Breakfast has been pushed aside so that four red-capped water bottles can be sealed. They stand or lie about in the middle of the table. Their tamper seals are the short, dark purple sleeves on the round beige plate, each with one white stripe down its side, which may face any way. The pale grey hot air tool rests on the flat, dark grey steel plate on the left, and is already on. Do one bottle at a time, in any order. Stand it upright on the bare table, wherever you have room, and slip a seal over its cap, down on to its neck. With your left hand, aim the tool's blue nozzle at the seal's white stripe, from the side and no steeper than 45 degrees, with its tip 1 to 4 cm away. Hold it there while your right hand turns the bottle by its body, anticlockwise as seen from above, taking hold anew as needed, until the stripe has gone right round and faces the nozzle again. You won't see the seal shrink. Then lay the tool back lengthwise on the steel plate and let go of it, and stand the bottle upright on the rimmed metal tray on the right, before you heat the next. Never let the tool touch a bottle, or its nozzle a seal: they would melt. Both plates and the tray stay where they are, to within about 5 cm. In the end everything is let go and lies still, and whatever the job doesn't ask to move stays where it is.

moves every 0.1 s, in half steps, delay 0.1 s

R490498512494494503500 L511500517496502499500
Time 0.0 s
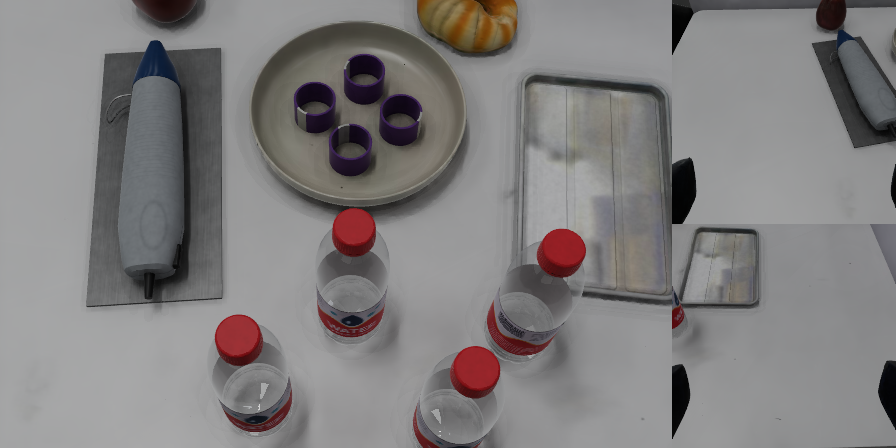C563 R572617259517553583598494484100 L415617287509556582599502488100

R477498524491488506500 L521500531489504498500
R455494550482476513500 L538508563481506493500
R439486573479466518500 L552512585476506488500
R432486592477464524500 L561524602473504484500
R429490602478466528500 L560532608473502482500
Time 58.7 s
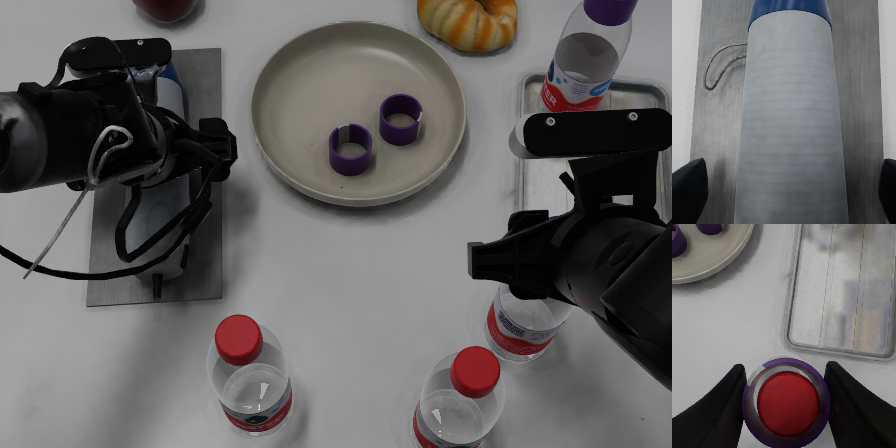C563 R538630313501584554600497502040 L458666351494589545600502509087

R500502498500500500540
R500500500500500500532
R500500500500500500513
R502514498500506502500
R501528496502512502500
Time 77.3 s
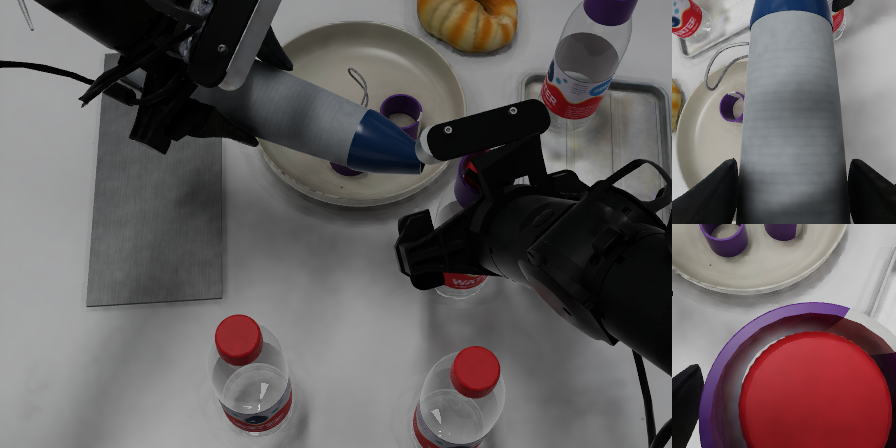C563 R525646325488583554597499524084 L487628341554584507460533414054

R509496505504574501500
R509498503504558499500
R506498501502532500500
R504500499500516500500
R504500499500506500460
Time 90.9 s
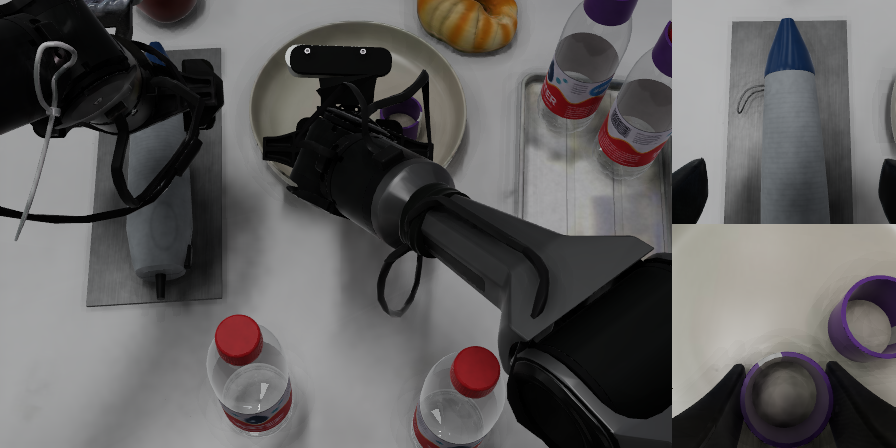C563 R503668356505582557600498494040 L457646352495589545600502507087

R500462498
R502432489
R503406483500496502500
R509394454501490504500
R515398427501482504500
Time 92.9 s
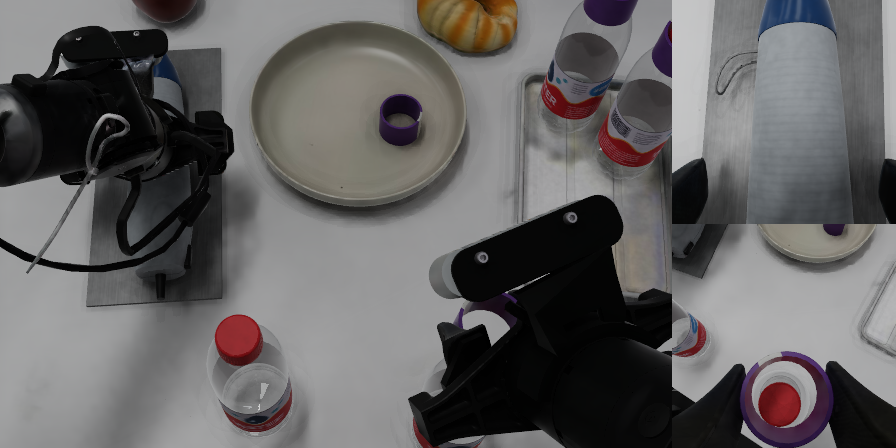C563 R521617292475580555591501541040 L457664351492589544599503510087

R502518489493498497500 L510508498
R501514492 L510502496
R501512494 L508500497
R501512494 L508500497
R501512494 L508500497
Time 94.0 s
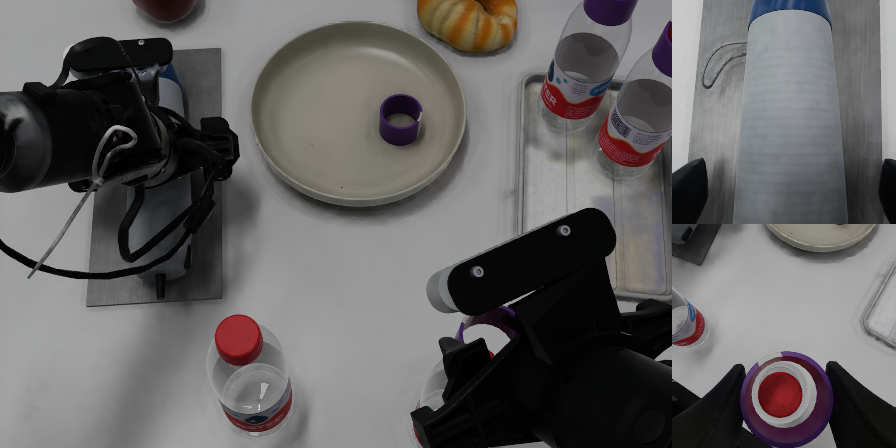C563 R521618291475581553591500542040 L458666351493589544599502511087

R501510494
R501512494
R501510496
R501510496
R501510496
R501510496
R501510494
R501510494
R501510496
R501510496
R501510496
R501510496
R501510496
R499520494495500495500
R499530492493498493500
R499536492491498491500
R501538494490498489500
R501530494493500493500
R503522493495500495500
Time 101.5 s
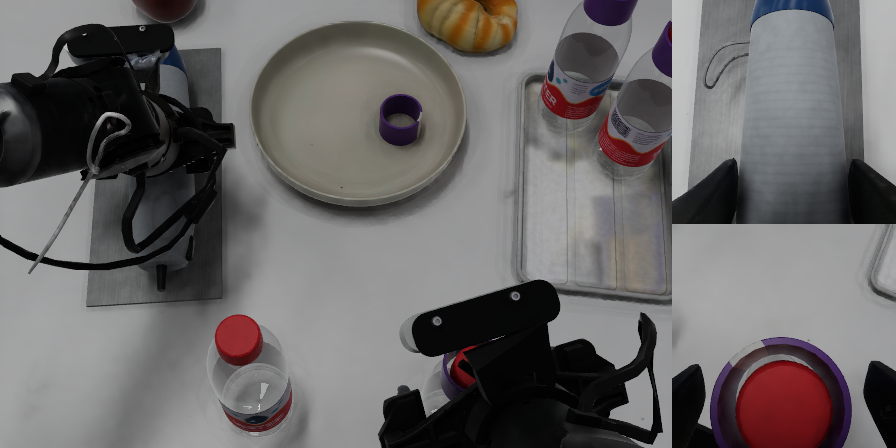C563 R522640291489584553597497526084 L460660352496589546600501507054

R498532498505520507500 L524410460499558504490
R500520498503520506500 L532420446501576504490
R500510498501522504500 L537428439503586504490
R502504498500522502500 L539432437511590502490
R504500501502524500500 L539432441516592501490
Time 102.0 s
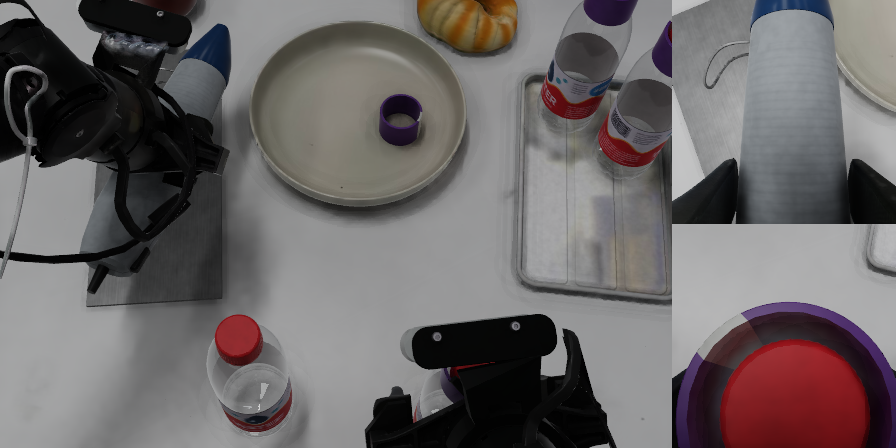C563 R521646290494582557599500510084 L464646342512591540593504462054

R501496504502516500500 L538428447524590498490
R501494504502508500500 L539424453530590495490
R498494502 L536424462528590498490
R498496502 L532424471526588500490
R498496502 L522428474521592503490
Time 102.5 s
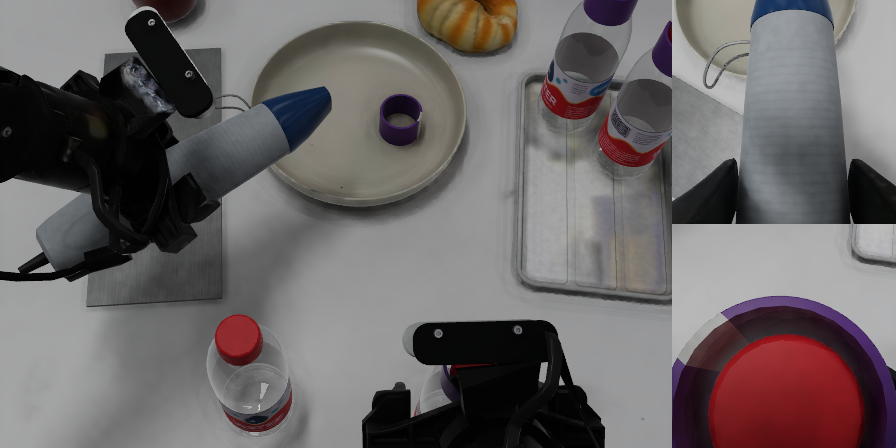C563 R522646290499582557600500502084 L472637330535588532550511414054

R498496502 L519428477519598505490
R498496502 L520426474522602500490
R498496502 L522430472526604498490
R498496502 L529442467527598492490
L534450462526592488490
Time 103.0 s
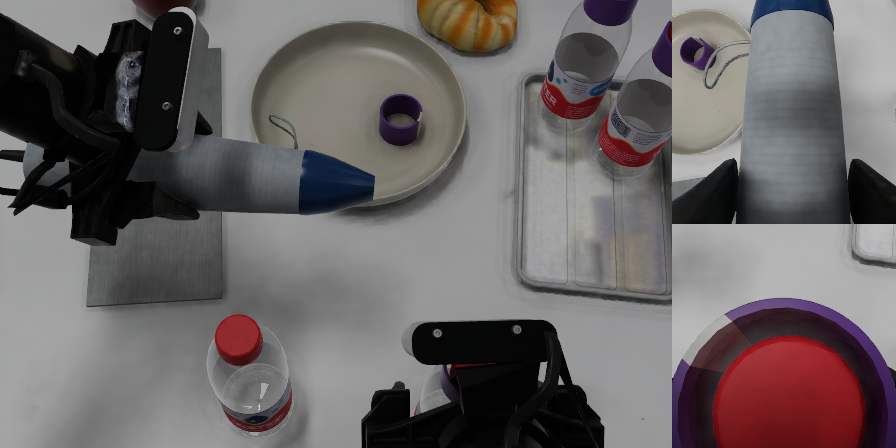C563 R522646290499582557600500502084 L475626324548587512483523404054

L540474461518568487490
L546494460512548488490
L547510464507528491490
L543520467503514493490
L535520476501504496490
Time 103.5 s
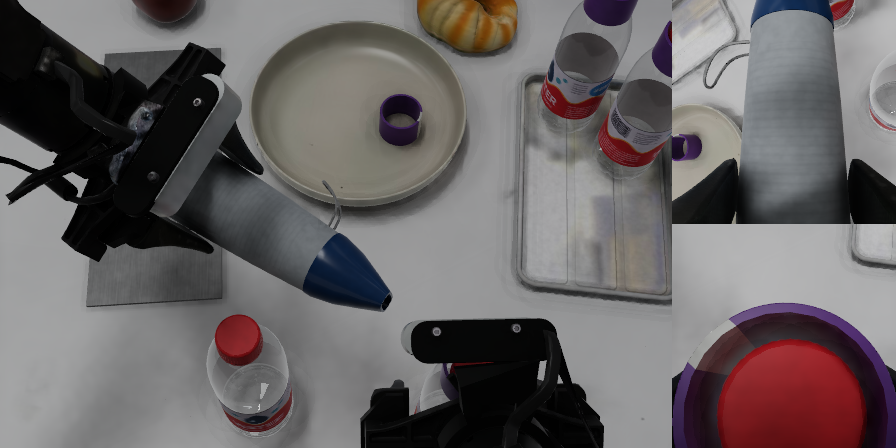C563 R522645290499582558600500502084 L482626317554584498447532422054

L527518481499500496490
L518506489
L514496496499498494490
L510488500499496494490
L510486500499496494490
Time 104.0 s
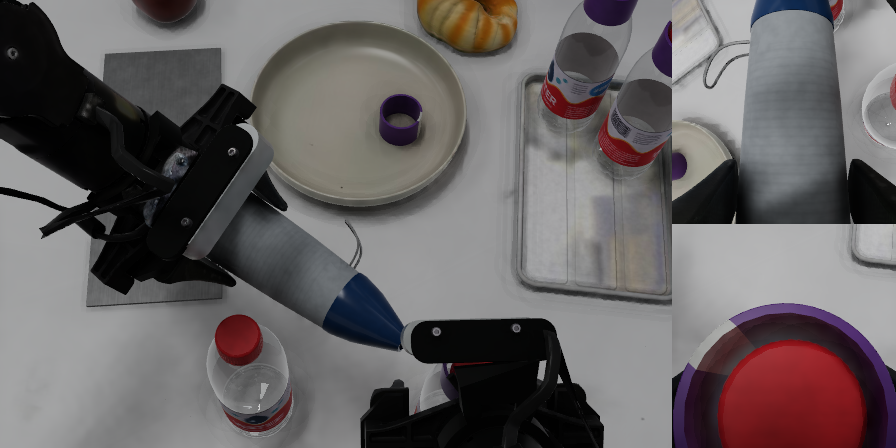C563 R522645290499582558600500502084 L485630313553585497444532423054

L508486501499498494490
L508484501501498494490
L508484501501498494490
L508484501501498494490
R500500500500500500460 L508484501501498494490
R500498498500500500460 L508484501501498494490
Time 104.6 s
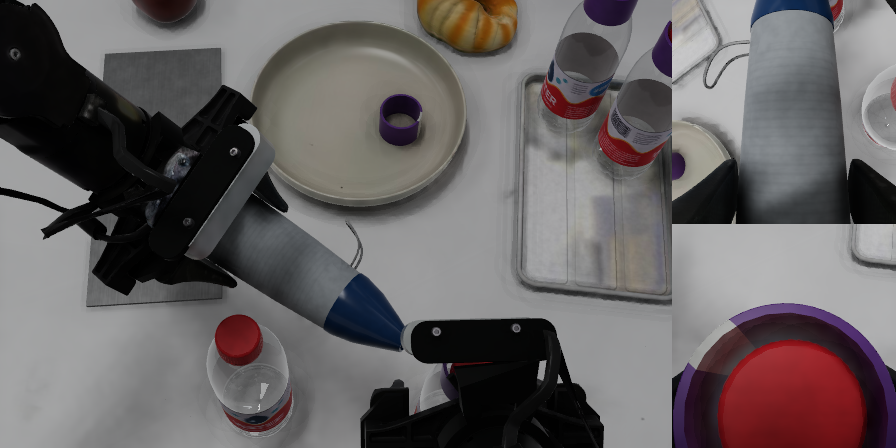C563 R522645290499582558600500502077 L485631313552585497445531423054

R500500498500500500466 L508484501501498494490
R500500498500500500480 L506486501
R498496498500484500480 L504488501
R498490498500466500480 L502488502
R495492497500436500490 L502488502
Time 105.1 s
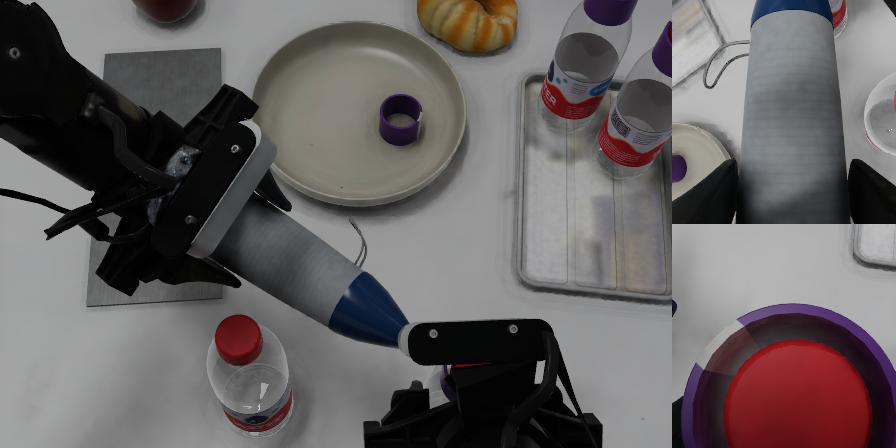C563 R521645290498582558600499506056 L486630313554584496446531422054

R495492497500418502490 L502490502
R491496491497420505490 L502490502
R487492496503428506490 L502488502
R489498492501442506490 L502490502
R491498493501450506490 L502490502
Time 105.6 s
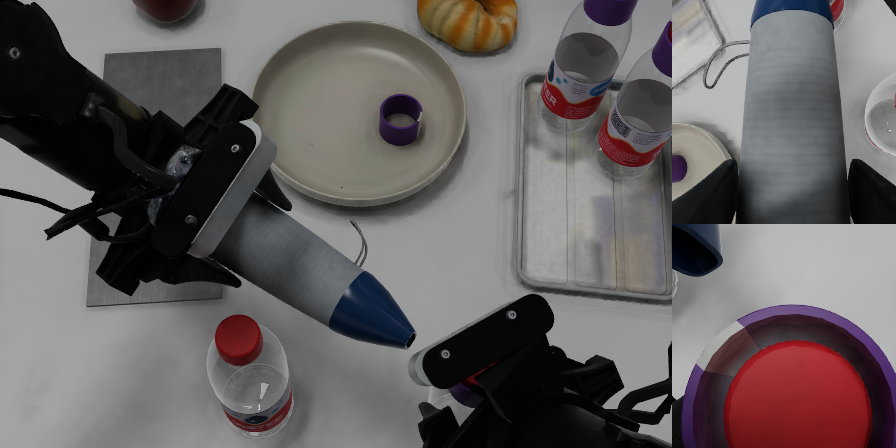C563 R522645290473584547585498552056 L486630313554584496446531422054

R489494498503458508490 L502490502
R493498495501456506490 L502490502
R491496497503452508490 L502490502
R491496495503436506490 L502490502
R489494496503446506490 L500492502
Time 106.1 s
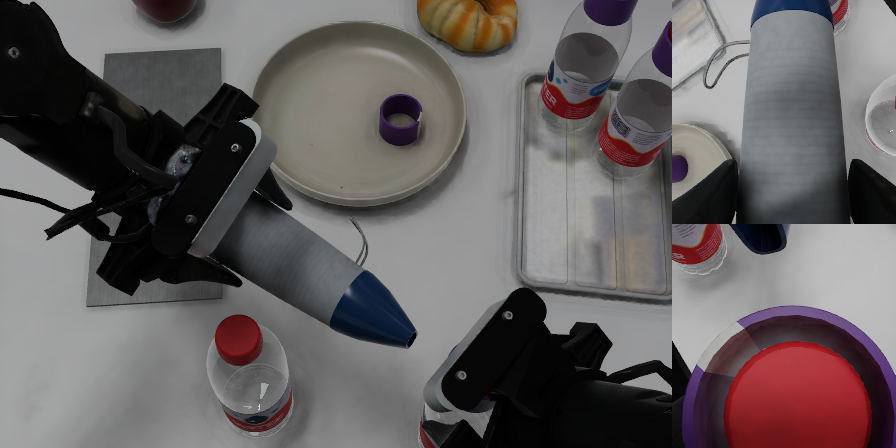C563 R521645289457583534562500578056 L486630313554584497446532422054

R489494496501434506490 L500494500
R491494493499424506490 L500496500
R492494491499418506490
R492496489499420506490
R494496489497438505490
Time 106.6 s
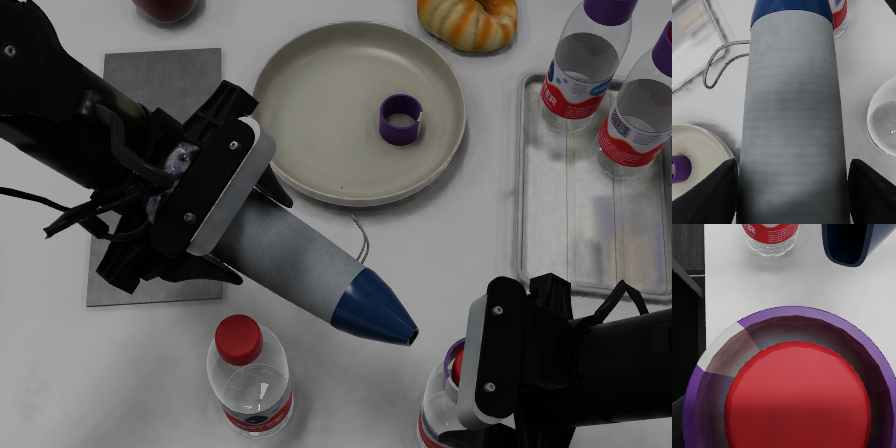C563 R520645289444583508515500599056 L486629313555584497446532422054

R496496490499454504490
R498496490498474502490
R499496492498488502490
R497498494496496503530
R497498494497500505530
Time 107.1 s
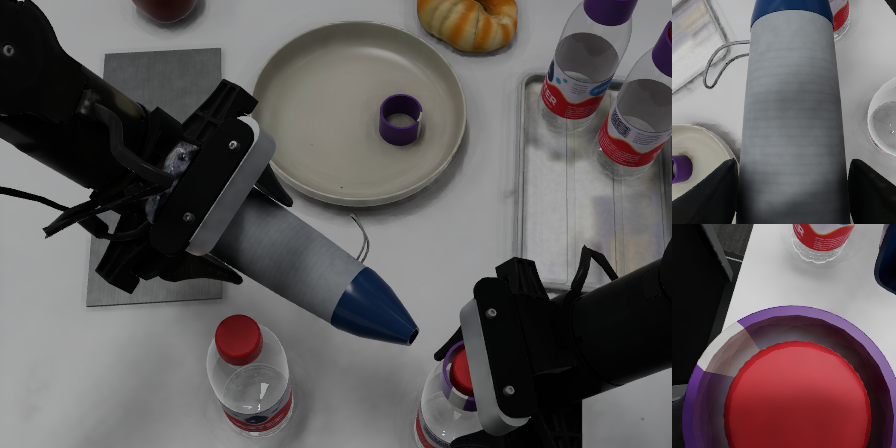C563 R519645288444582494489500599060 L486629313555584497446533422054

R498498498497526505522
R498500502498554502500
R499500508498590502500
R500498512501612504500
R503500516502616502500
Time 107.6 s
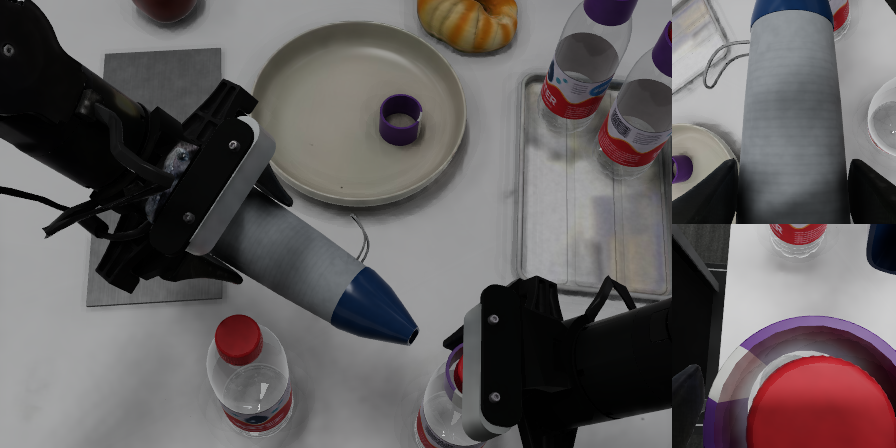C563 R519646287445583508517502599085 L486629313555584497446533422054

R504496515503592506500
R512502512500574500500
R511502508502560500500
R506496509505550503500
R505498505503546504500
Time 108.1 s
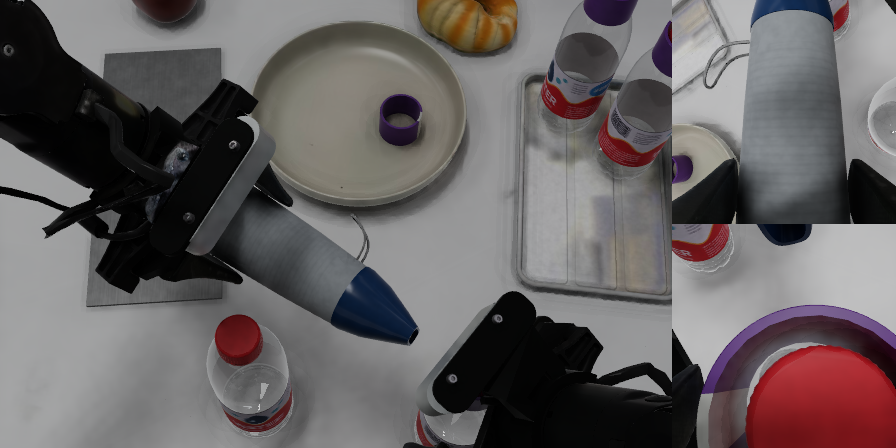C563 R520646288460584536567501574085 L486629313555584497446533422054

R505496505505542503500
R503492508507544507500
R503496506505550505500
R503494506505556505500
R507498505503570504500
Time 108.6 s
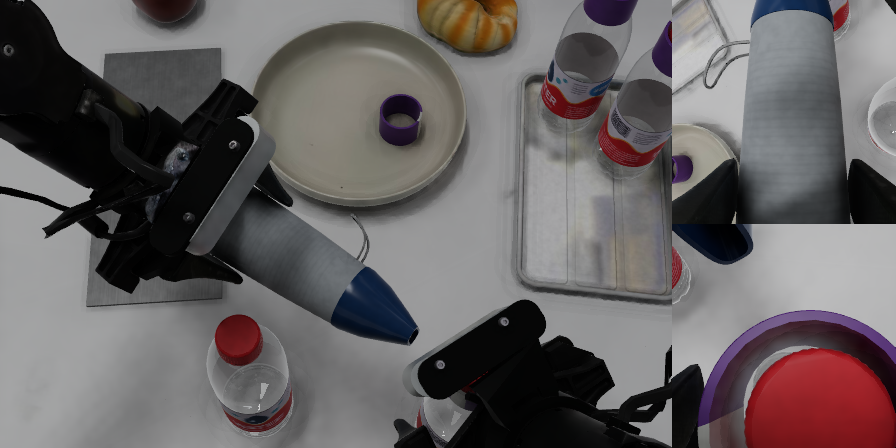C563 R520646289473583549587498550085 L486629313555584497446533422054

R508496509503582504500
R507496507503572506500
R511498504503558504500
R508500501502534502500
R504500501500518500500
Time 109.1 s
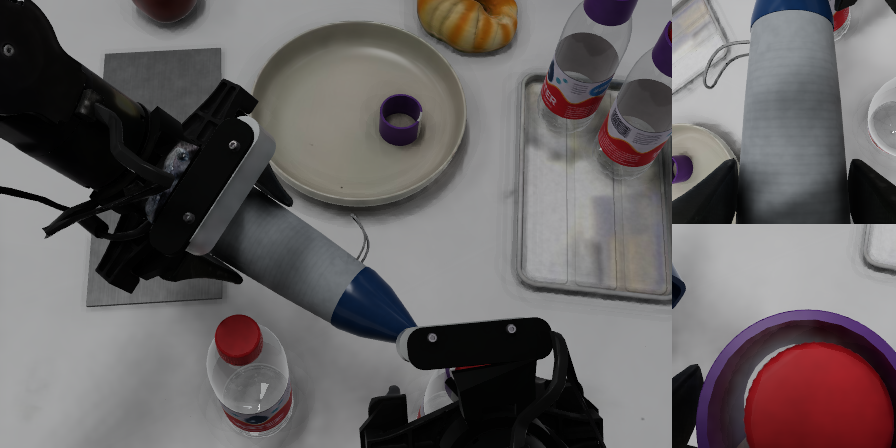C563 R521645290497582558600500506085 L486629313555584497446533422054

R502498500500506500460
R502498500500502500460
R502500498500502500465
R500500498498500502480
R498496498498482502480
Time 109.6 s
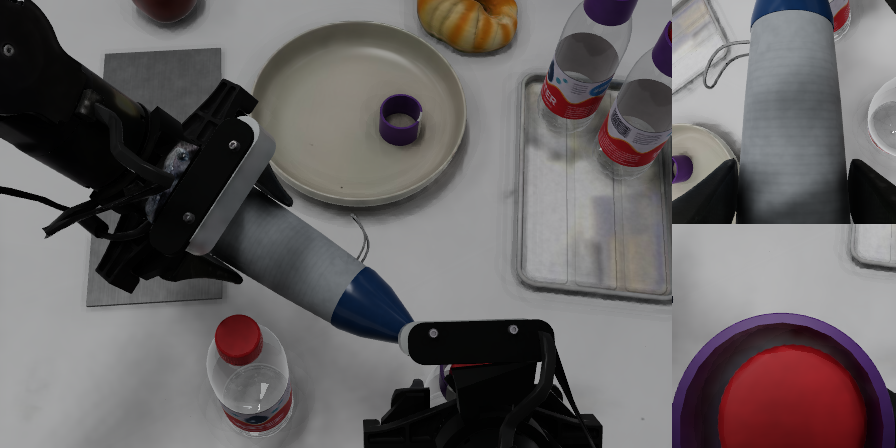C563 R521645290500581558600499502056 L486629313555584497446533422054

R498492498498466502480
R495492497498438502490
R493494495500418502490
R491498491498420502490
R487494494503428506490
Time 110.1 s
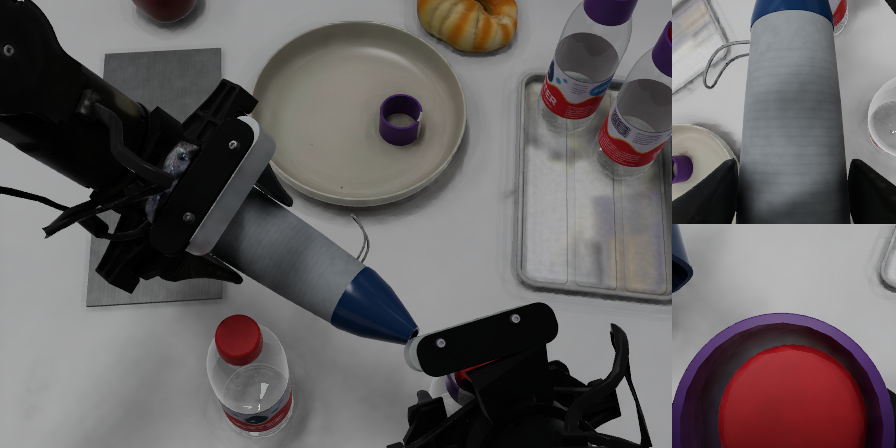C563 R522645290483583553594497535056 L486629313555584497446533422054

R491498491499444504490
R492498491501452506490
R491494495503458508490
R495500495501456504490
R493496497503452508490
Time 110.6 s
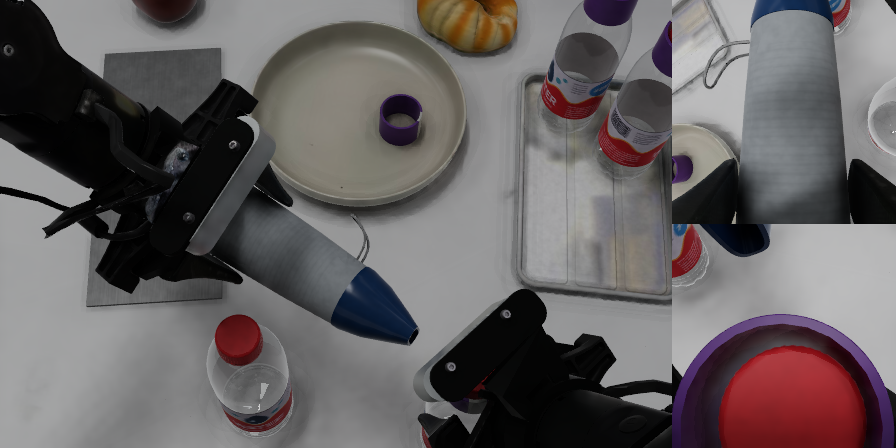C563 R521645289463584540573500568056 L486629313555584497446533422054

R491496495503434506490
R489496496501444506490
R489494496501432506490
R491494493499424506490
R492494491499416506490
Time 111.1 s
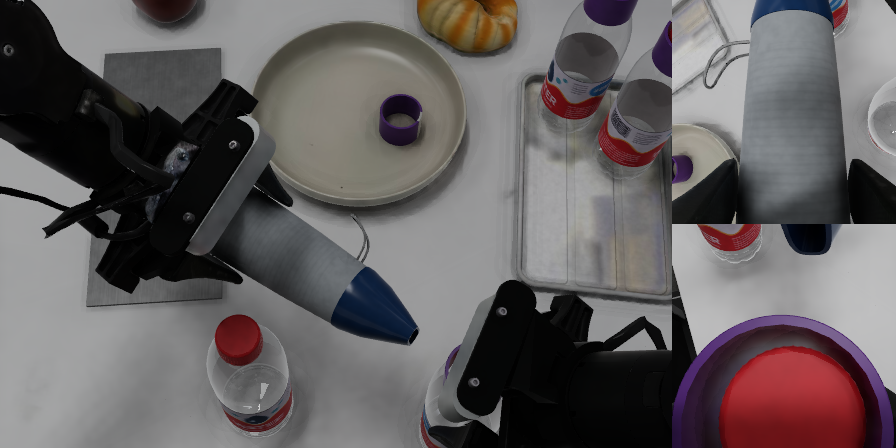C563 R520645289448583521538500592056 L486629313555584497446533422054

R494496487499420506490
R494496489499438504490
R496496488499454504490
R499496492498474502490
R499496494498488502490
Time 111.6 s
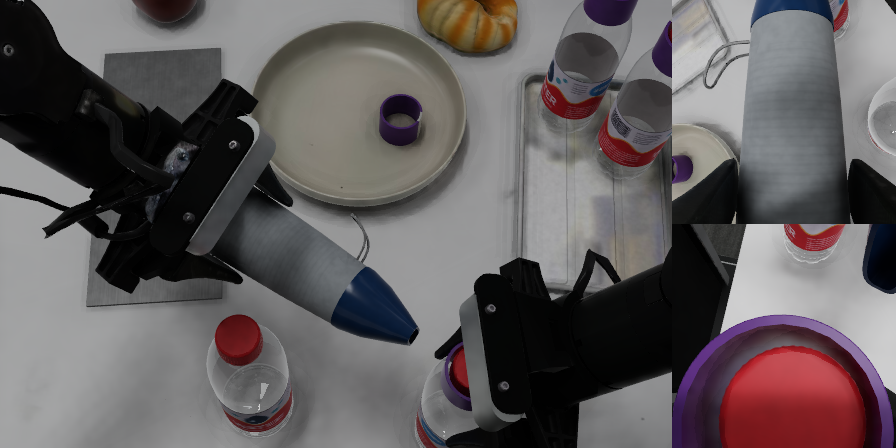C563 R519645288443582495493501600056 L486629313555584497446533422054

R499498494498496502530
R499498496498498502530
R500498498498526502522
R500500502500552502500
R501500508500588502500
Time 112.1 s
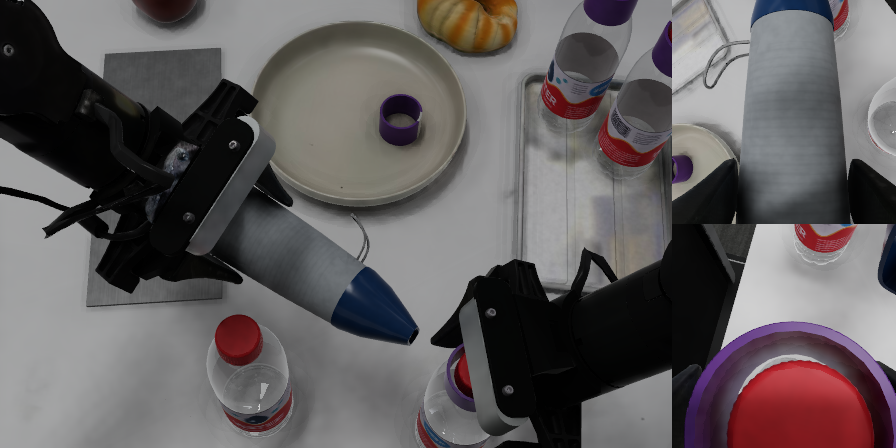C563 R519645287443582495494502600084 L486629313555584497446533422054

R500498512501612504500
R502500514500618502500
R504498514501592506500
R512502512500572500500
R512502510504558499500
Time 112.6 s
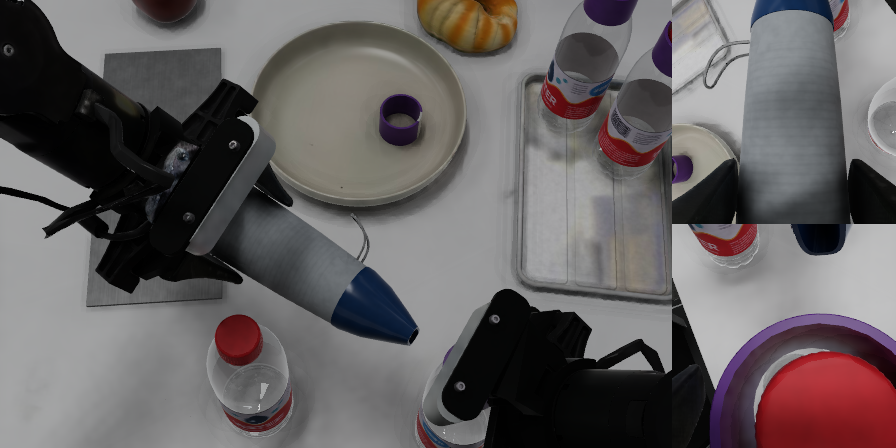C563 R519646288453583529555502583084 L486629313555584497446533422054

R506496509505550503500
R505498505503546504500
R505496505503544504500
R504492510507544507500
R503496506505550505500
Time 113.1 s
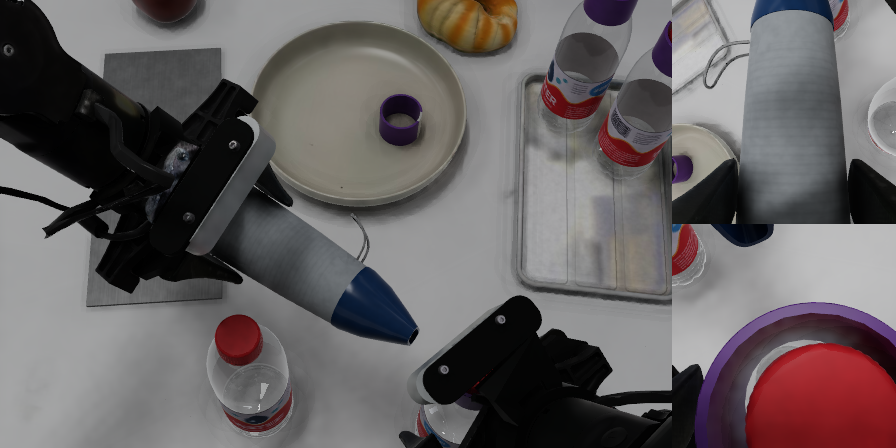C563 R520646289468584543579499561084 L486629313555584497446533422054

R503496506505554505500
R509498505503570504500
R509498507505582503500
R507496507505572503500
R509496505503560504500
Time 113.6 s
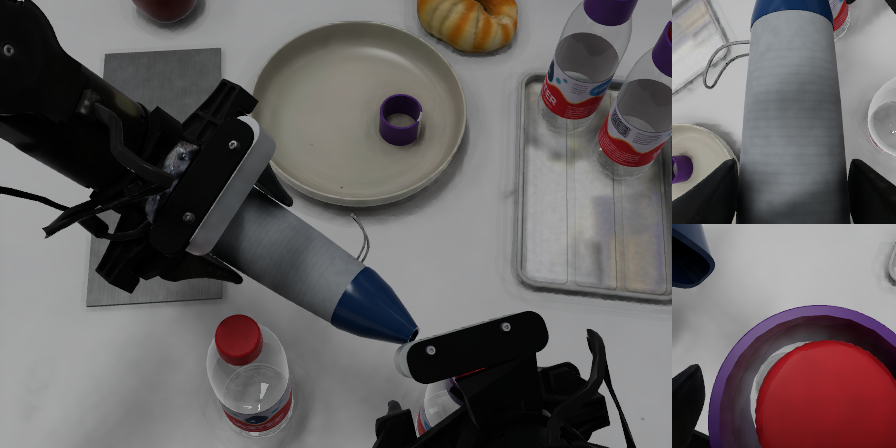C563 R520646290488582556598499522084 L486629313555584497446533422054

R507498503500534502500
R504500501500516502500
R502502498500506502500
hold
hold
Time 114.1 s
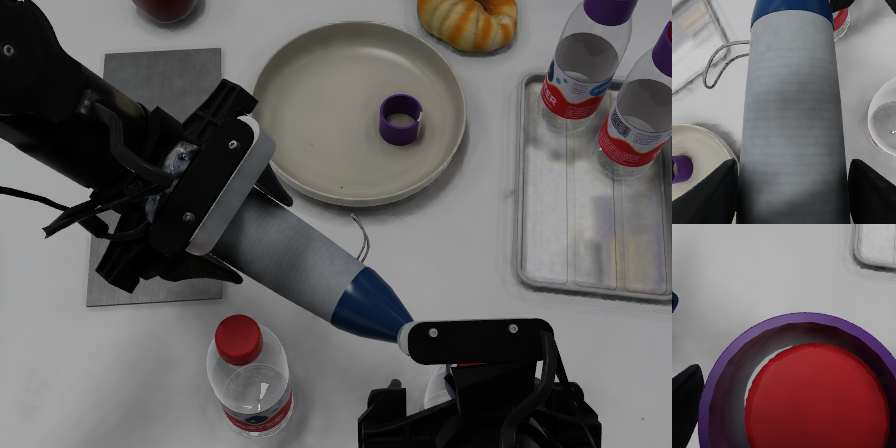C563 R521645290499581558600500503084 L486629313555584497446533422054

R504502499
R504502499
R504502499
R504502499
R504502499
R504502499
R504502499
R504502497
R502502498
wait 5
R506502499
R510502498
R508500499498500500460
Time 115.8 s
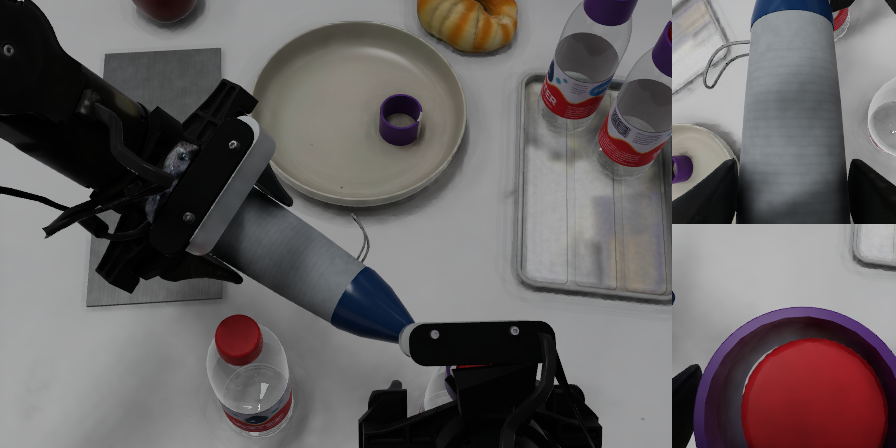C563 R521646290499581558600500502084 L486629313555584497446533422054

R504496499500500500460
R500494500500500502466
R500496500500500502480
R498492500500482502481
R496486499500466502481
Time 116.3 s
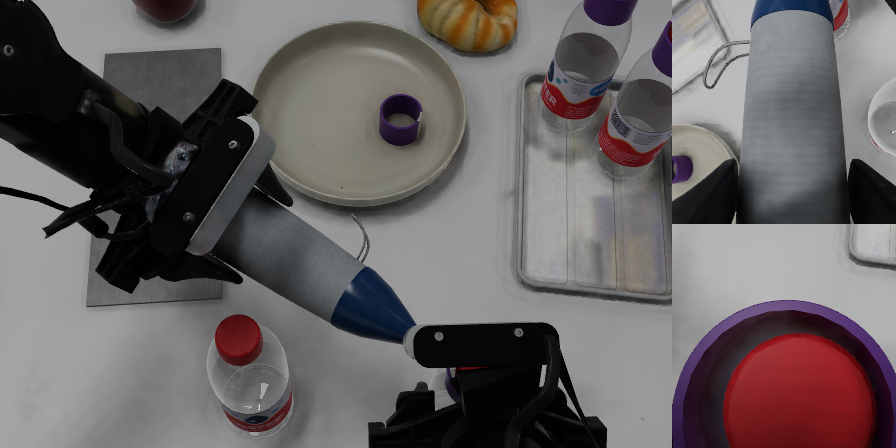C563 R522646290499581558600499503055 L486629313555584497446533422054

R494488499500438502490
R488488500501418504490
R483492495497420505490
R480488499503426506490
R483494495501440504490
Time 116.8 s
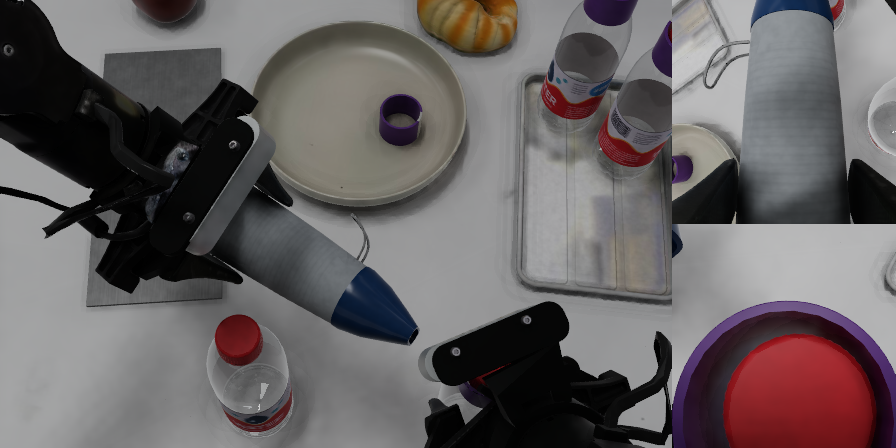C563 R524646290479584550590498543055 L486629313555584497446533422054

R483494495501448506490
R482490501506454509490
R488494498503452506490
R486490500505450507490
R486490500503428508490
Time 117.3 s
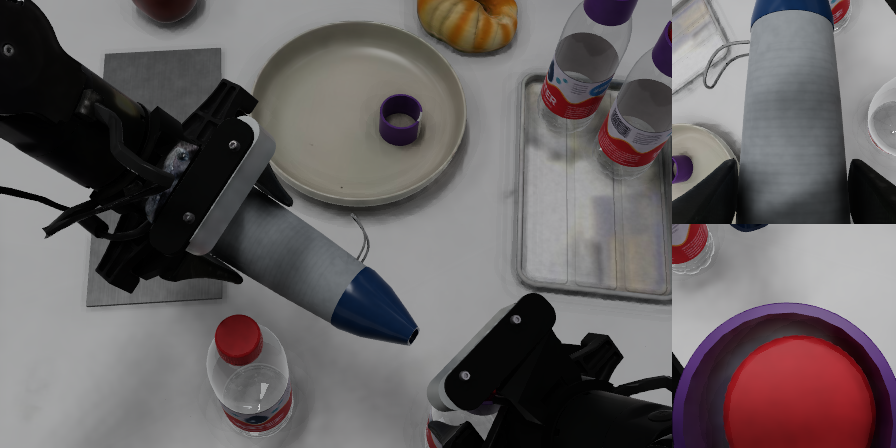C563 R522646288460584538568500573055 L486629313555584497446533422054

R484490501501412508490
R484490499501398508490
R485490494503404508490
R487492494501416508490
R489492494501436506490
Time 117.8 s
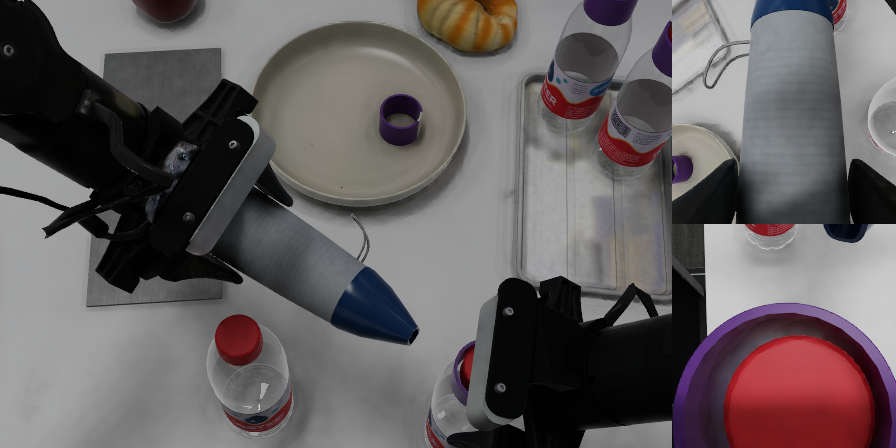C563 R521646288445583508516501599055 L486629313555584497446533422054

R493492495501452504490
R496492499501472504490
R496492501501486504490
R496494501498496502531
R494494503498498502531
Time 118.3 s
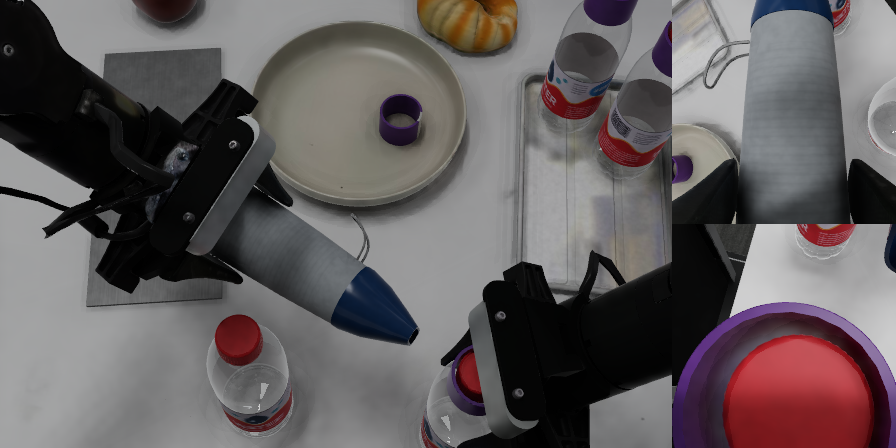C563 R521646287443582493490501599059 L486629313555584497446533422054

R495494505500524502522
R496496511502552502500
R497496517504588501500
R497494521505610503500
R501494522504616501500
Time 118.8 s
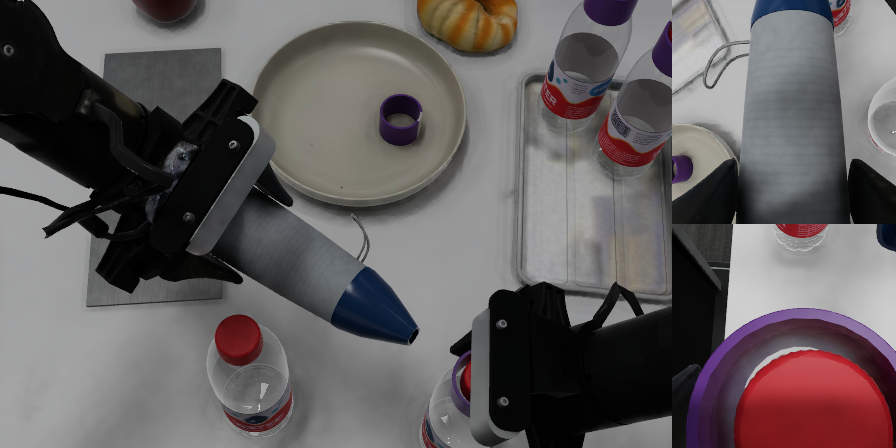C563 R520646286445583508518503598084 L486629313555584497446533422054

R501490522505592505500
R507494519504572501500
R507494519506558501500
R501488518507548505500
R500492512505542503500
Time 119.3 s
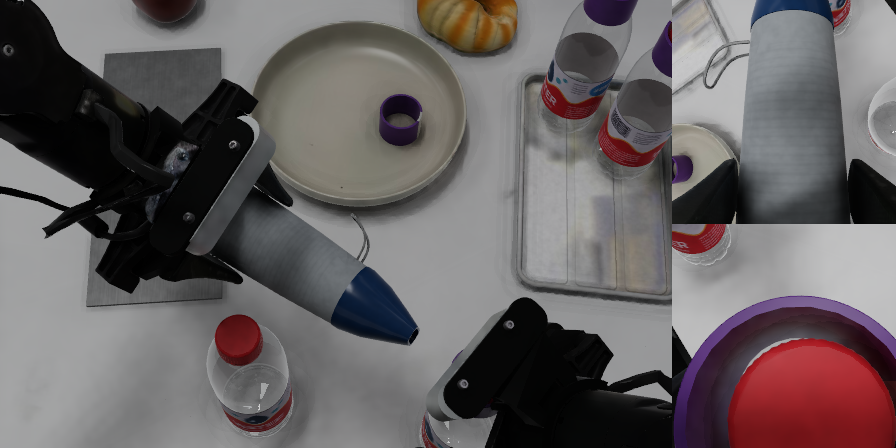C563 R521647288460584536568501573084 L486629313555584497446533422054

R499492508505540503500
R498488514509542505500
R498490511507548505500
R496488513507554507500
R500490512505570505500
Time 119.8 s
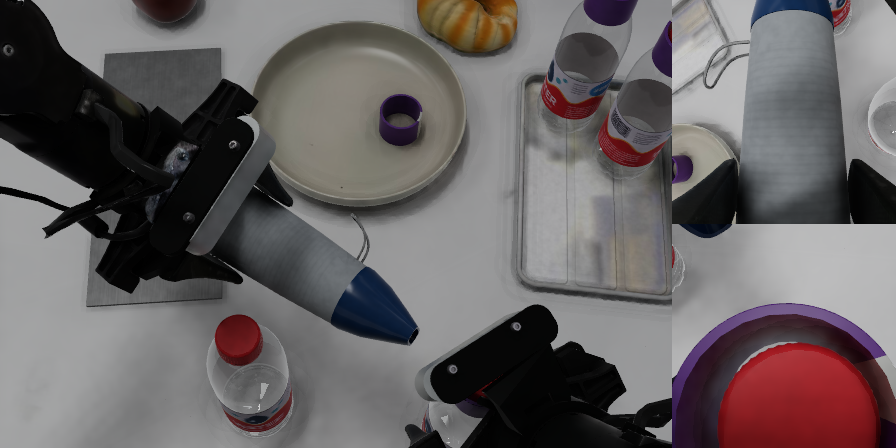C563 R522647289474584548587499549084 L486629313555584497446533422054

R500490514505580505500
R498488512507572505500
R499490508505558503500
R497492507503532504500
R495492505503514504500
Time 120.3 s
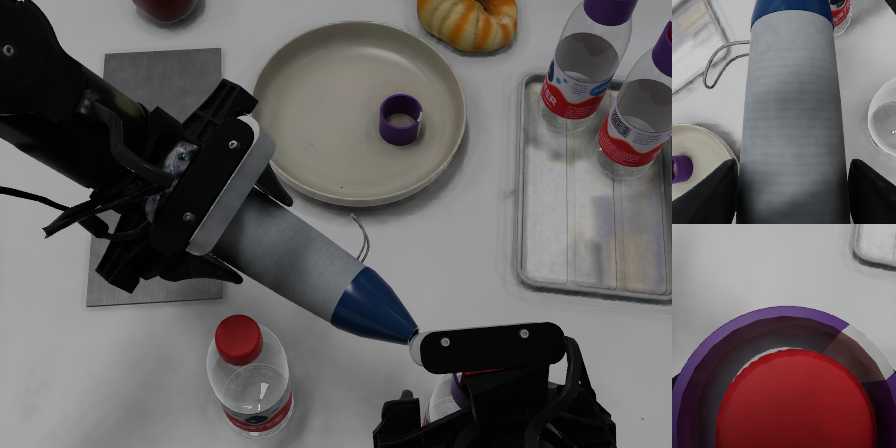C563 R523646290498582557600498506084 L486629313555584497446533422054

R492494503503504504460
R490492504501502504460
R490494504500500502465
R492494503500500502480
R490490504500482502480
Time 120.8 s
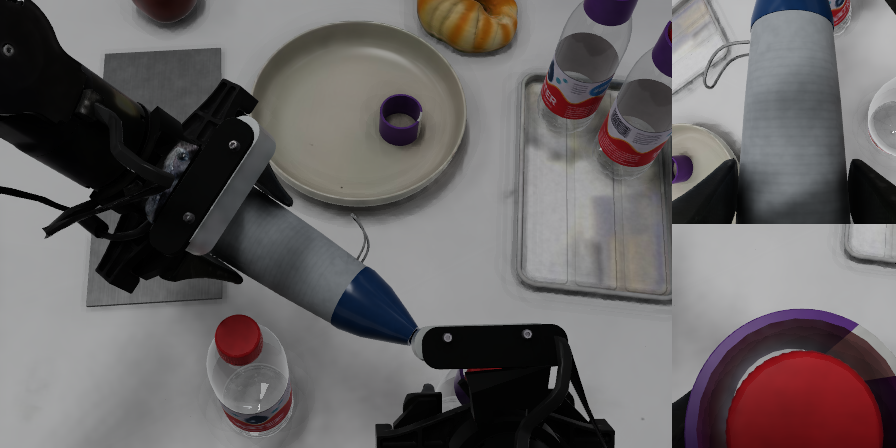C563 R523646290500582558600499502056 L486629313555584497446533422054

R490484504500466502480
R486486502500438502490
R484486501501418504490
R481492495499420504490
R478486500503426508490
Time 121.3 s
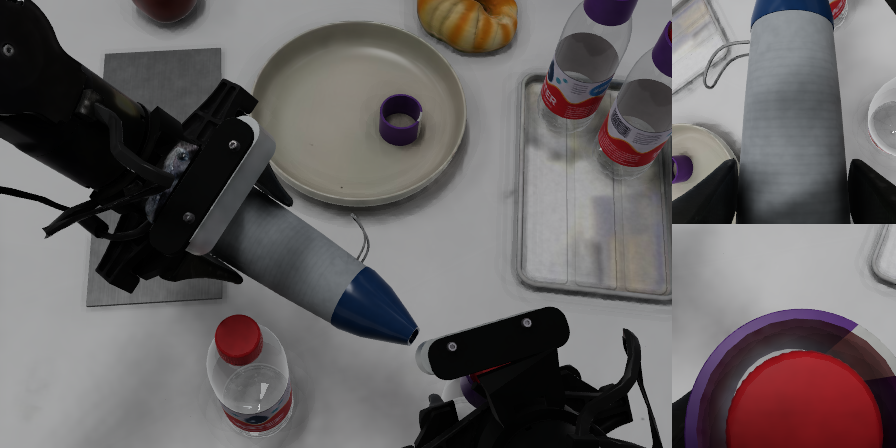C563 R524646290485584553594497533056 L486629313555584497446533422054

R481492495501442508490
R483492497501448508490
R482488501506456509490
R486492500503452508490
R484490503506450509490
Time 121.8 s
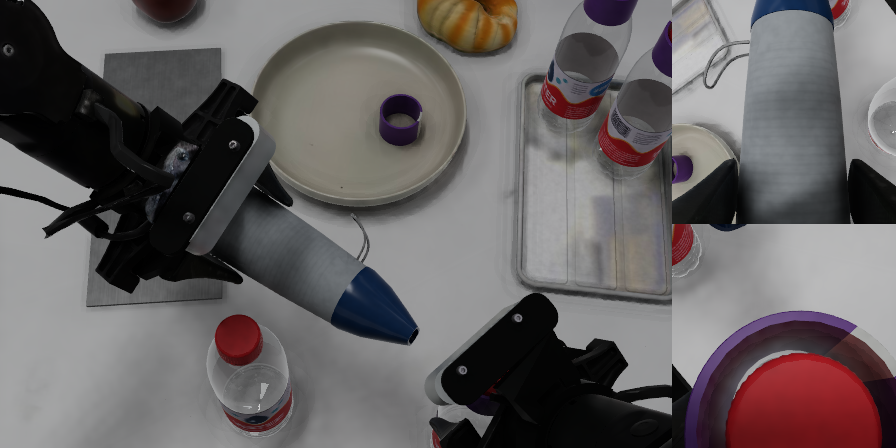C563 R523646289464584540574499568056 L486629313555584497446533422054

R484490503506428509490
R484490501503410508490
R484488501503398508490
R485488496503404508490
R487490496501416508490
